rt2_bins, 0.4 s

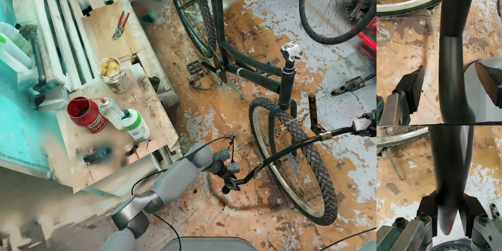R 530 -594 -11, 15 11 -98, 98 11 16, 23. L 341 -138 -219, -26 -53 -81, -89 -19 41, 57. Camera 147 -9 997, 38 8 -92, 3 -100 -8

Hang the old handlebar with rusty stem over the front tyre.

0 128 128 128 128 128 128 255 130 131 134 128 123 128 108
